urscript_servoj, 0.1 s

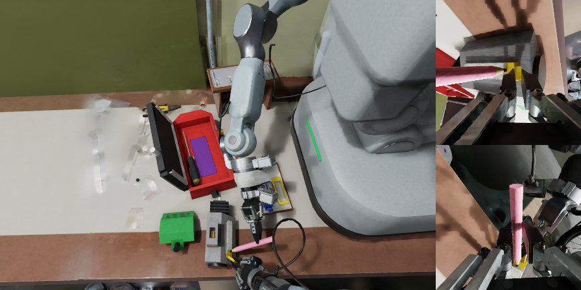R joints -25 79 -68 67 -22 17 -8, 257 278 133, -8 88 -47, 55 44 71, 14. L joints 20 -23 79 -79 100 9 -17, 334 317 73, 37 -50 -78, 48 83 -30, 8. Camera 379 439 911, -3 -54 -84, -100 8 -1
servoj([-0.4443, 1.3865, -1.1793, 1.1716, -0.3777, 0.3016, -0.1311]) # right
rq_move(221) # right
servoj([0.3527, -0.3950, 1.3824, -1.3767, 1.7429, 0.1592, -0.2914]) # left
rq_move(236) # left

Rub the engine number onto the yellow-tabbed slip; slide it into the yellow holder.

servoj([-0.4434, 1.3851, -1.1772, 1.1610, -0.3768, 0.3085, -0.1270]) # right
rq_move(255) # right
rq_move(255) # left
